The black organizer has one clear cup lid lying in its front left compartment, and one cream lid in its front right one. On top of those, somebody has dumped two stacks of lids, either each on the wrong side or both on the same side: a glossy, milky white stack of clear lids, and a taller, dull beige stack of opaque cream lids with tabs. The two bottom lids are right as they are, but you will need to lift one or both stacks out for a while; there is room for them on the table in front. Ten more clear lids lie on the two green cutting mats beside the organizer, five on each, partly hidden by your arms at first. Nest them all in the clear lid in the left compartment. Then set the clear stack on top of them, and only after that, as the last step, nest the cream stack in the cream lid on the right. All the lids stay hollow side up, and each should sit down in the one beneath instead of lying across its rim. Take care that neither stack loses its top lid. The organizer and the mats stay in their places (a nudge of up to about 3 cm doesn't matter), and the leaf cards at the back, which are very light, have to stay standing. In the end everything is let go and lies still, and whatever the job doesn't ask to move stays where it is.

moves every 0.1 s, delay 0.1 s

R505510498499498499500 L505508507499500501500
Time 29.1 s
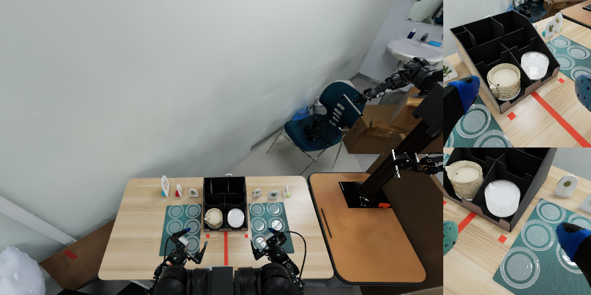C550 R538759337457539581586491550095e565722243 L469747332559521578580500440095e430722241

R510521497498495497500 L511515514498501502500
R514529495495484490476 L517523524491504513472
R514530494494474485476 L521528530485507523472
R515526496495471481467e542480539 L520520530484508527460
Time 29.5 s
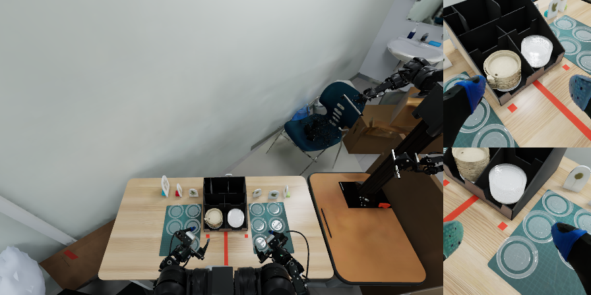C550 R542767335448546572576487564079e570721247 L473757338557539573578504437076e430728249

R514523496496472481479e538477541 L519516526484508528473e503523566
R512520495499471480473 L517515524485507530469
R511519495500472481482 L517515523486506530482
R510517497503473482478 L517518524487504531488
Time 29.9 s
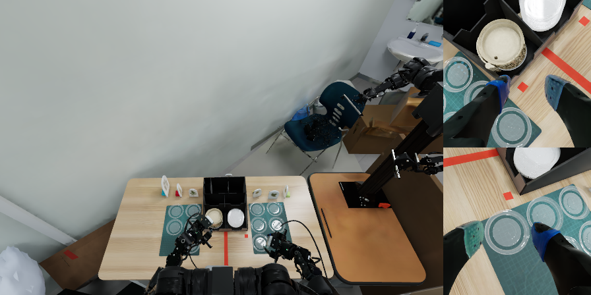C550 R547776333438564546537473589042e583714262 L479767347538576552567517427031e434737274

R511516498506474482485e510490527 L517520525488503532495
R511517497508474484485e507491523 L519526527490502527500
R511518497509474484492 L520531530492501522500
R511520498511476486500 L513528521495500513500
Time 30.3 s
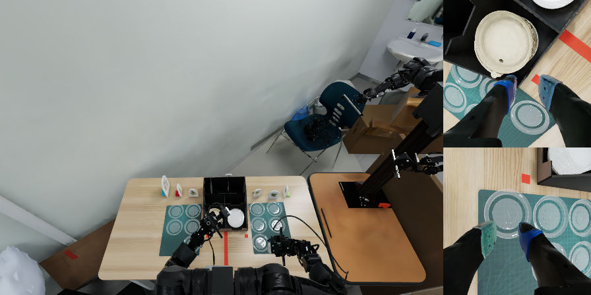C550 R551783331442576528493460591019e586712271 L486777358505593537555529421023e448738296

R509520498513476489500 L507520512499500504500e508491517
R509528497512478491500 L500510506e497494510
R509535498511480493500 L498502503
R504531499506490497500 L500498502
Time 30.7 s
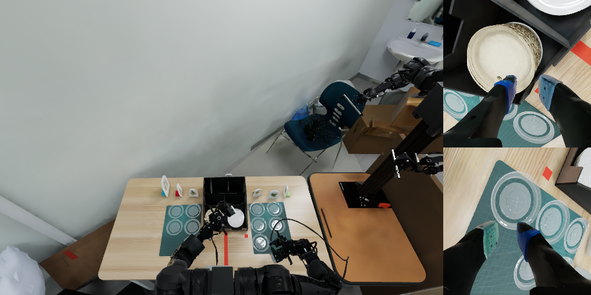C550 R555793330446581524456449574017e584715275 L489784362498594535552531420023e454735303

R501523501 L501498501
R499512501 L501498501
R499505501 L501498501e497496505
R500501500 Le497497505
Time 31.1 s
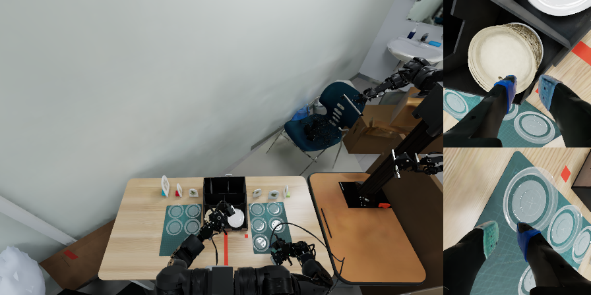C550 R556800330446581524452447570017e581721278 L489784362498594534552530420023e454735304

L499499502
hold
hold
hold
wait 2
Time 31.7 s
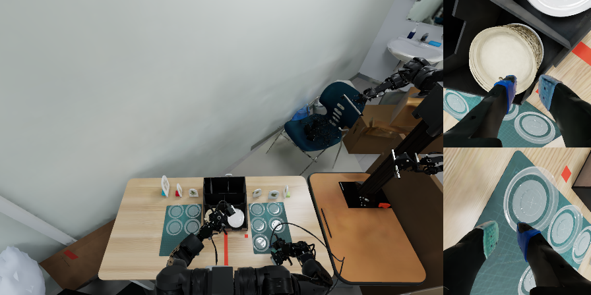C550 R556800330446581524452447570017e580721278 L489784362498594535552531420023e453734304

hold
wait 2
L500515500
L499531501
L496531498
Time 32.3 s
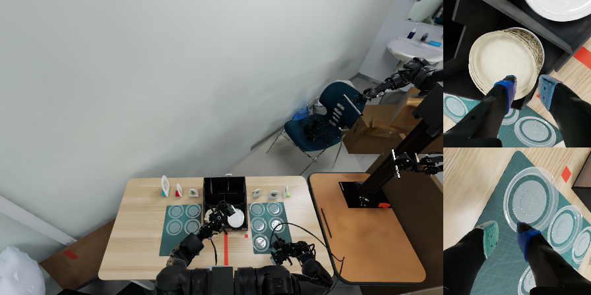C550 R556800330446581524452447570017e580721278 L489787363499593536553531421023e453734305

L498524496
L500511499499500501487
L500504499499500501487
L499503498499500501483
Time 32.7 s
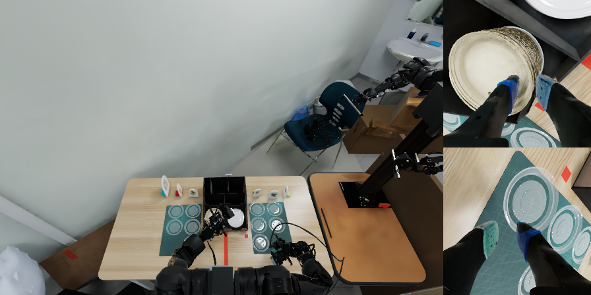C550 R556800330446581524452447570017e580721278 L489794364498593536552532421014e455735304

L499503498499500501489e496497504
L499503498499500500492e496497504
L498503498499500500492
L498492497499500500492
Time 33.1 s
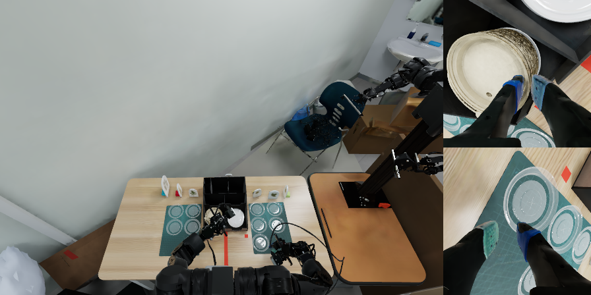C550 R556800330446581524452447570017e580721278 L489794364498593536552532421009e454734305

L498480497
L500467493500504500492
L503458490501507499492
L505458478502513499492
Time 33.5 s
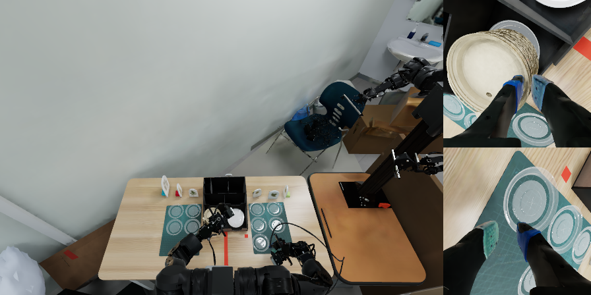C550 R556800330446581524452447570017e580721278 L487786361497594533550530419009e450734305

L507461468502517498492
L517473457501522498492e478497494
L526482453501525499492e485496497
L535498454500527499492
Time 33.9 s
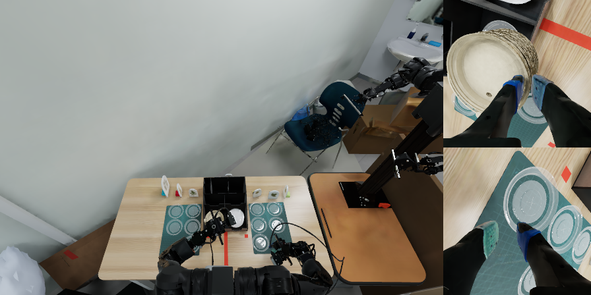C550 R556800330446581524452447570017e580721278 L491773347506594534529531409009e443734302

L540508459500526499492
L542522465500523500492
L544529472500520499492
L534537480499512501492
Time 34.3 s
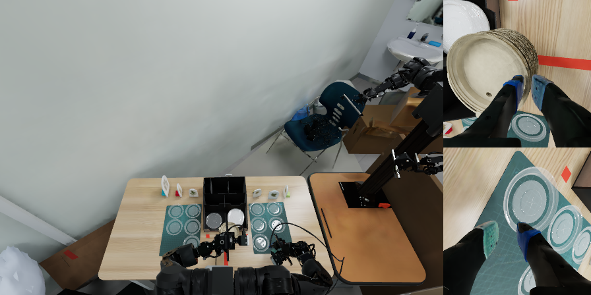C550 R556800330446581524452447570017e580721278 L507778332519593530498531405009e446736300

L528540486499507501492
L516534493500503501492
L506526497e512508485
L500513500e507507487
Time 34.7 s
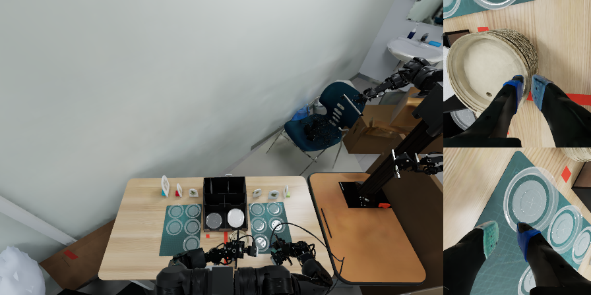C550 R556800330446581524452447570017e580721278 L517792328521594528488531406009e454738298

L501504496
L502498500
L502498501
L502498501
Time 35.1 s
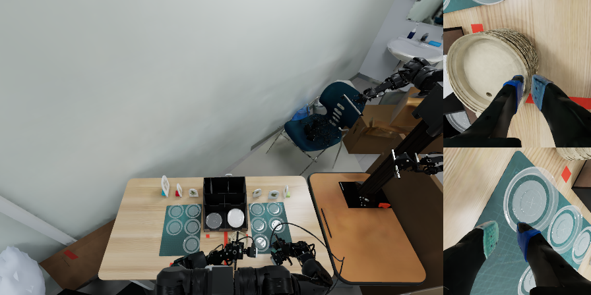C550 R556800330446581524452447570017e580721278 L517795328520594528489531406009e455740295

L502498501
L502499500
L502499500
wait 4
R493509502 L500499500500500500514
R487518503 L500499500500500500514
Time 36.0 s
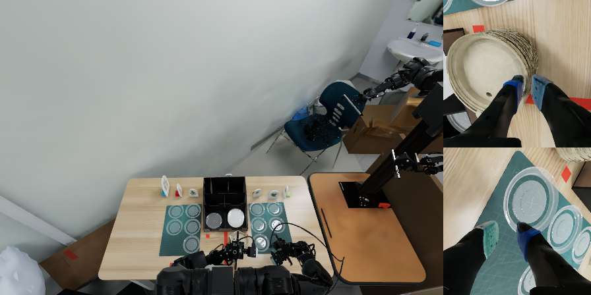C550 R556801330446581524452447570017e580721278 L517794328520594528489531406010e455739295

R487516502 L500500500500500500511
R495510503
R499507503500500499490 L493494500e495502493
R499505503500500499490 L487487499e489502493
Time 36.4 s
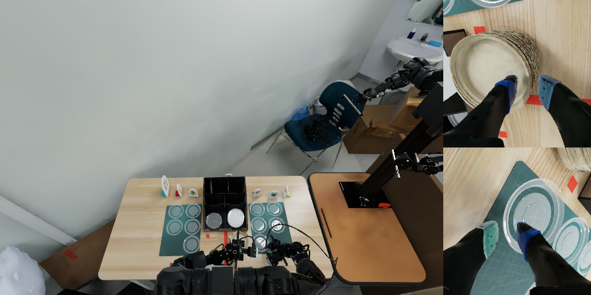C550 R552806331445580523452447570014e576725280 L517793328521594528488531406021e454739295

R498505501500500500495 L465487498502499500500
R500506501 L448489498503498499500
R500504501500501500496 L436497497506497499500
R501503499 L436502496508497498500
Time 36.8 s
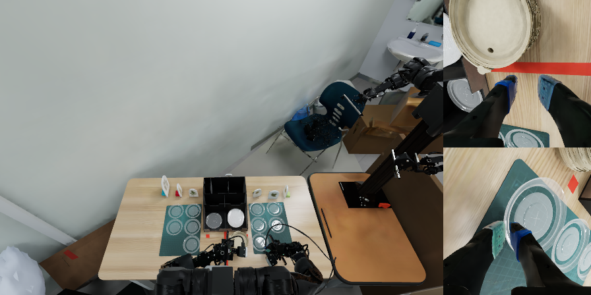C550 R551808332444580524452446569003e575726282 L502789327521592532490535407021e441737290

R501503498 L434511495509496498500
R501503498 L435516496510496498500
R502491503 L434519494508497500500e464471471
R503479507 L433520494507497500500e472472475
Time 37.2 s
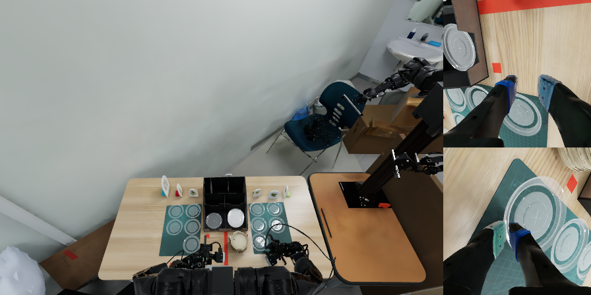C550 R550807332445580524452446569002e575726282 L476793326524586546496548412021e420727281

R497460523501502499498 L438518495504497501500
R490450535501505499498 L444514496502498502500
R467449537502509501498 L464509499
R452453534503513501498 L477508500
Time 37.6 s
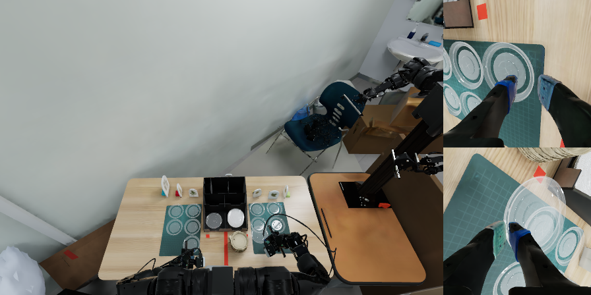C550 R548793341449582526456449574002e579722282 L455799325523583551499553415021e412718274

R436464521502515502498 L490505501
R429473513501517502498 L495502501
R425484505501518503499e477519514 L498500501
R427491503501517499499
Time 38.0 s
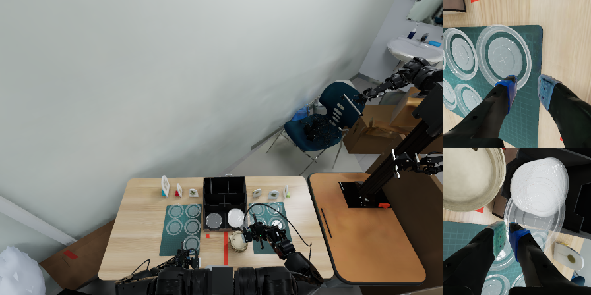C550 R525781350457581540478448582002e572728283 L451801324522583551498553415021e411717274

R424498504501516501499
R423503505500516503499
R434518510499513502499e444514522
R441527515499510501499e451502530
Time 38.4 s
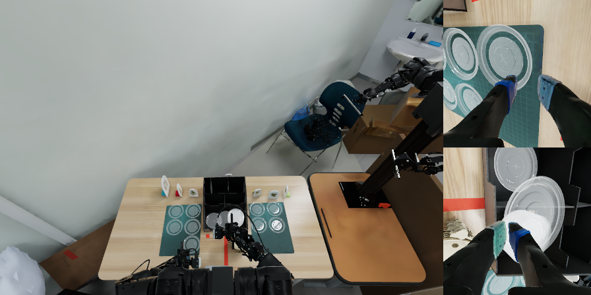C550 R495781352467580550498447585002e551739287 L451800325522583551498553415021e411717274

R467535522500505498499
R481538521
R499536514499502497499
R504529507499502498499
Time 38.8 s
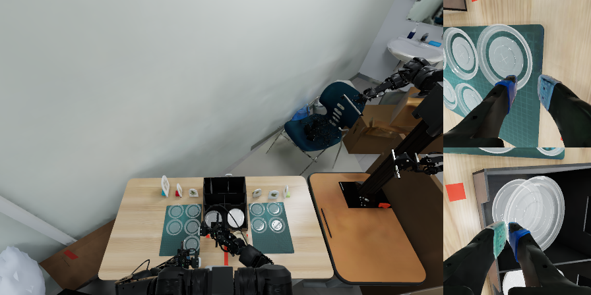C550 R481795359470580551504447585002e536739296 L451800325522583551499553415021e411717274

R501514502
R502504502
R500499502
R499499502
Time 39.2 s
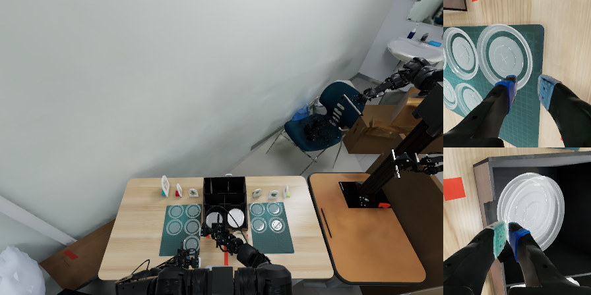C550 R481800360472581551504448585002e533738298 L451800325522583552499553415021e411717274

hold
hold
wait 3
R499504501500498502499 L501508504500500500494
R498510503500496505499 L502517508500500500494
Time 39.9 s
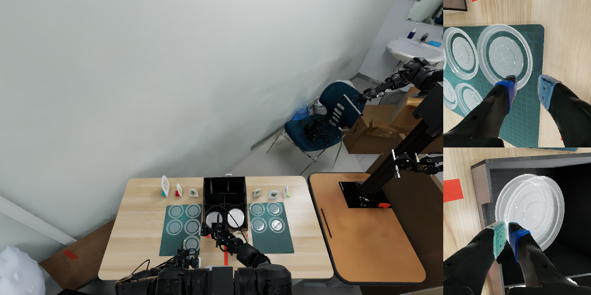C550 R481800360470581551505448585002e533738298 L451801325522583551499553415020e412718274

R501512502500498502499 L502515508
R503511501 L501510506
R499505499500500500514 L501507503499501501492
R500501500500500500508 L503506502499502501492
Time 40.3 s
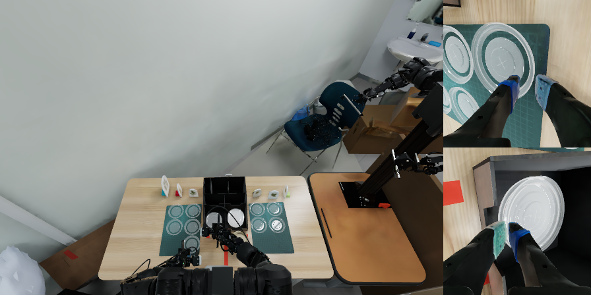C550 R480804361467580550504448585003e532737300 L451806328521583552500553415014e414722275

R504493496500500500505 L502506501500502501495
R507486491 L502507500
R514479490e531502494 L501504499499501500495
R518478488e533501493 L500503498
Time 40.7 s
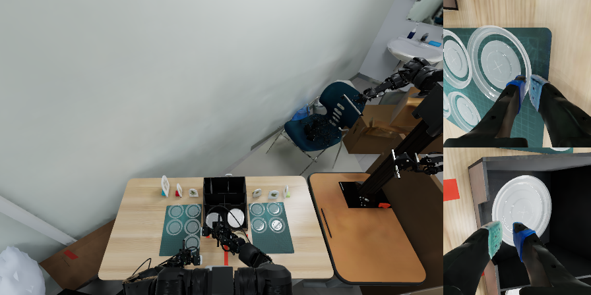C550 R482799360466579552505447584010e537738298 L451807329522582553499554416003e416723276

R527473493 L500503497
R532471494500500500500 L500503497
R549474498500502498500 L503492497
R559477500500502497500 L506480497
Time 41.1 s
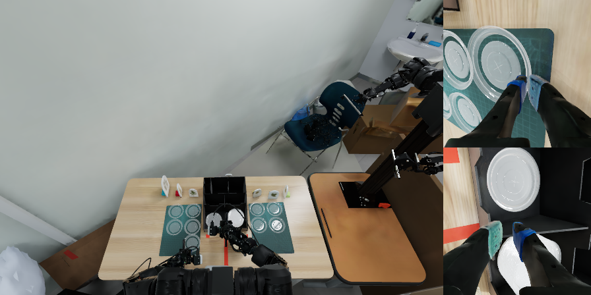C550 R494789358467579551504447585010e551737295 L452807329522583552499553415002e415723276

R568488501500502496506 L521463505
R569496500500502495506e545475490 L535454511501499499499
R569506496499502495506e540474489 L549455523502499497499
R569511495499501495500 L554462531502500498499
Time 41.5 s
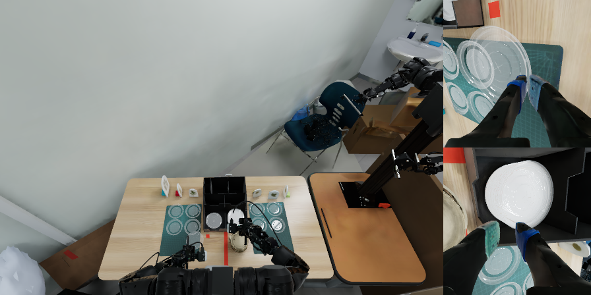C550 R520785358472581552503447585015e568730291 L459795331519584550499551414002e415721278

R568516493499502496500 L551479541502499498499
R571521490499503495500 L545493547502499498499
R569525486498502495500 L527508543e536522525
R569526485498502496500 L515515537e530514520
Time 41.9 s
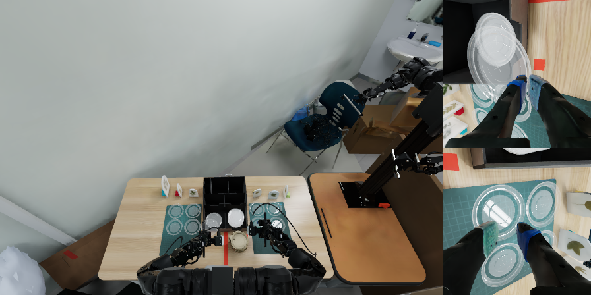C550 R546790357476581553502446584017e578721286 L479788347521583551501552415002e426731287

R563526484498502497500 L506520529
R559525483498502497500 L501519527
R540521487 L500517519
R527517492 L498517513
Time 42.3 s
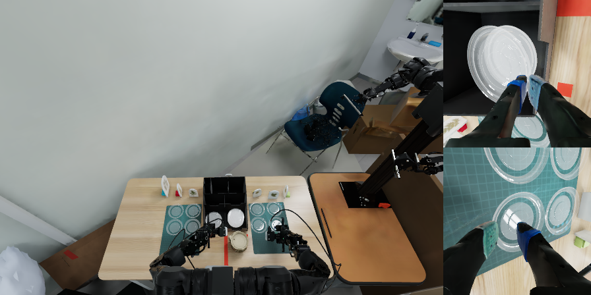C550 R569799353479582553501446584017e581719285 L482796358521583551502552415002e435734294

R509509497 L499510506
R502503500 L499502503
L501498502
L501498502
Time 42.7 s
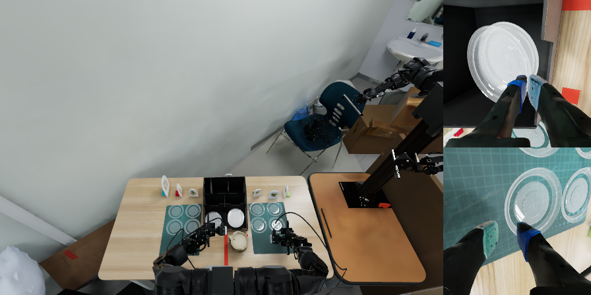C550 R573802351480583552502447585017e580720286 L481800360519584551502551414002e437735296

L501498502
L501498502
L501498502
hold
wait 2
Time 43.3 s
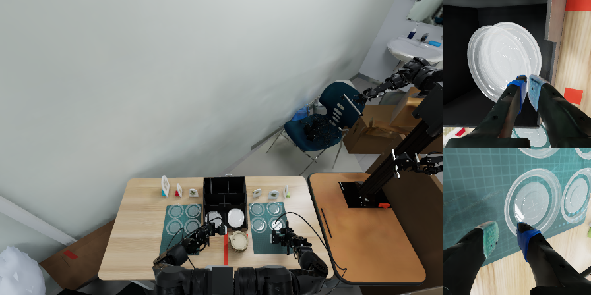C550 R573802351480583552502447585017e579720286 L481799360519584551502552415002e438735296

hold
R499506504 L503506501500496505499
R498511507 L505512503500493510499
R497511507 L506513501500496507499
R499508505 L499512501500498503499
R501506504500500500490 L494508500499499501514
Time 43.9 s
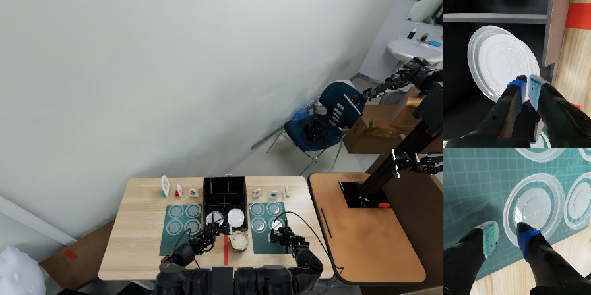C550 R572806354480583552502447585017e576723289 L484802361510584553502553415002e444736298

R500505503500500500490 L497503500499499500508
R500506502500501500494 L498492494
R500506501 L496484488
R500504500500500500495 L488480481
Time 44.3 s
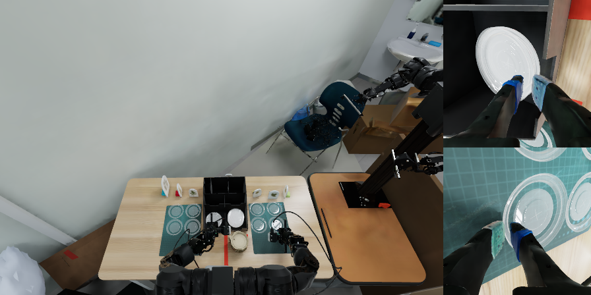C550 R572808355480583553502446584004e574725291 L483801360509584553502554416010e442736297

R500503497 L482479476
R500503496 L461484478499500498505
R500503496 L447490480500501496505
R492491494 L431500487500499498507
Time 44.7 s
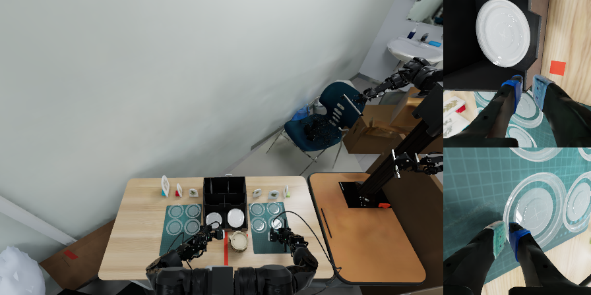C550 R572808356480582554503445584002e574725291 L472794352512584553503553416012e430733289

R485480492 L430506491499499497500
R464467489 L429511495499499497500
R448459488500498501499 L425515497499498498500
R432457489500495503499 L432515497
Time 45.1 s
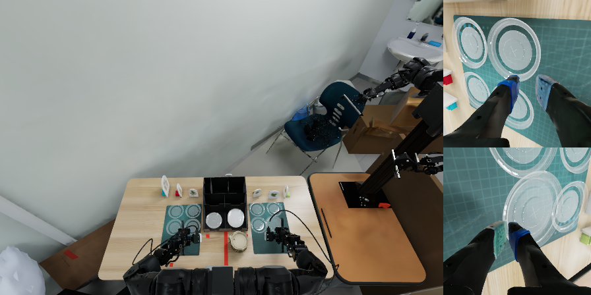C550 R564799353483583553502447585001e579721285 L446796349517583553505553416017e416722282

R428459490501495503499 L438514498
R428464494501495502499 L458512500e502503500
R426469496500495501499 L473510503
R421476501500495502499 L490506502
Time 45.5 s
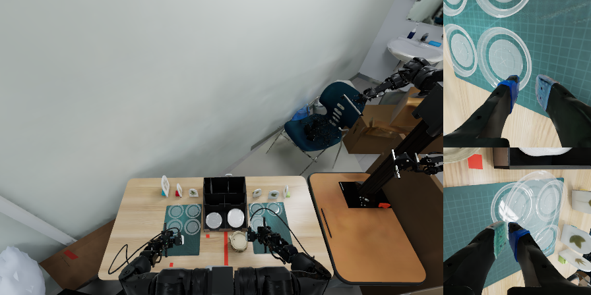C550 R538785349480584551498448585001e579721284 L426801349516583554506553416017e414720282

R421480506501495503499 L495503499
R423492510501496502499 L498500499
R424501514501496501500
R435516516 L498501499
